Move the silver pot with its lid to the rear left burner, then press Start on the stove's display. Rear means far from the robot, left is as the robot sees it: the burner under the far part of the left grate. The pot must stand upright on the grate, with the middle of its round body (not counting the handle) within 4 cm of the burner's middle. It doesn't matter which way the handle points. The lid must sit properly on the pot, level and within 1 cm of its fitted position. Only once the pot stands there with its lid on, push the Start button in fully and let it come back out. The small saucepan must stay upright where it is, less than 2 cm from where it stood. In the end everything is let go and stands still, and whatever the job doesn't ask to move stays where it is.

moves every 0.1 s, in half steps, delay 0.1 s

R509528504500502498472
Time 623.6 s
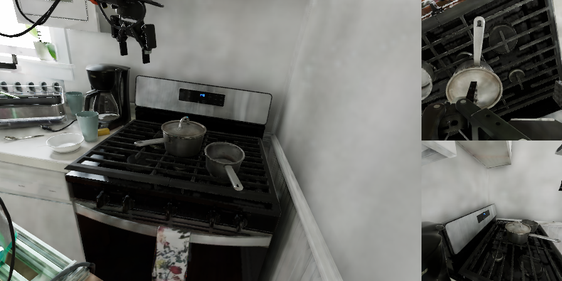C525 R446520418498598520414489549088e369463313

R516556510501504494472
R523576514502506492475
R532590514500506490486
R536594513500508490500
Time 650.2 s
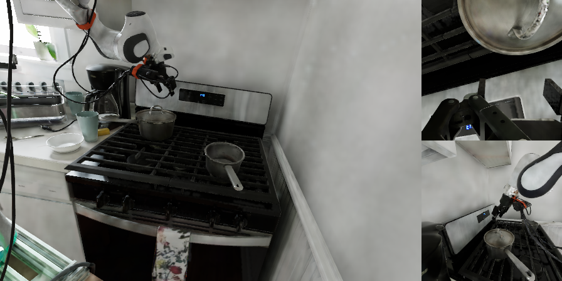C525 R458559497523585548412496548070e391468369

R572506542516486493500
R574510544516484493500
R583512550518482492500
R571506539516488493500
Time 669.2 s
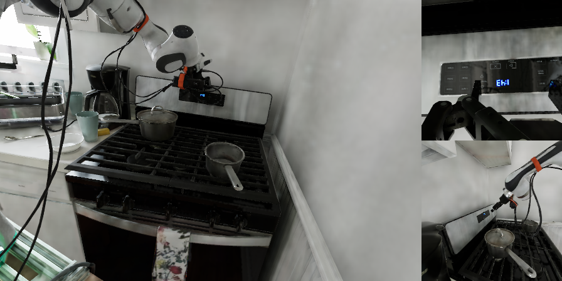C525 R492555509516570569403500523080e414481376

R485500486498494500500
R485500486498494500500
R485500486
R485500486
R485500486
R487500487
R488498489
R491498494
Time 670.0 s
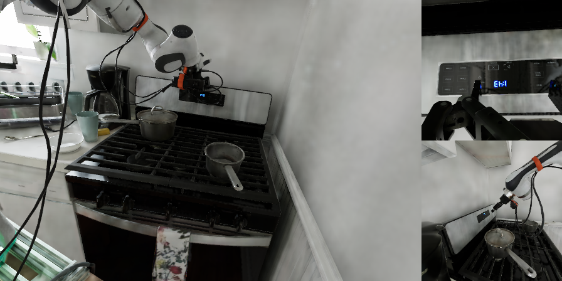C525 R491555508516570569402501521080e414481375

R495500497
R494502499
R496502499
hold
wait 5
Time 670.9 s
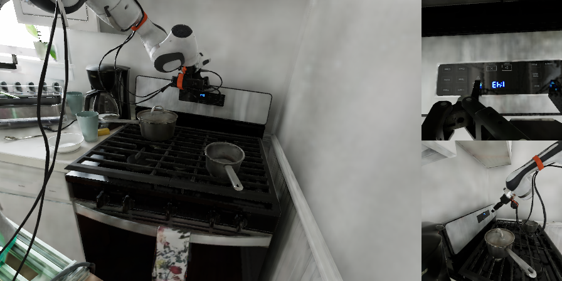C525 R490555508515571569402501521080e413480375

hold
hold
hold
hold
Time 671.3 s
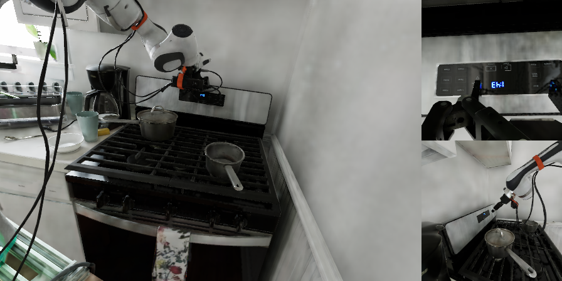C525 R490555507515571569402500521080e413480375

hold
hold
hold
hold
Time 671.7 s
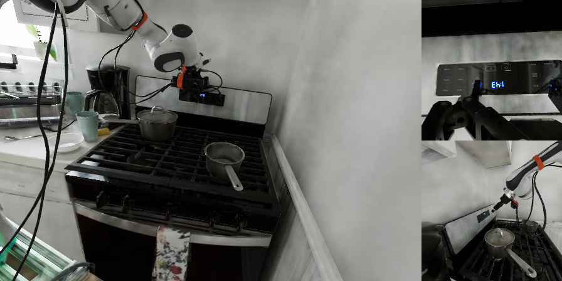C525 R490555507515571569402500521080e413480375

done
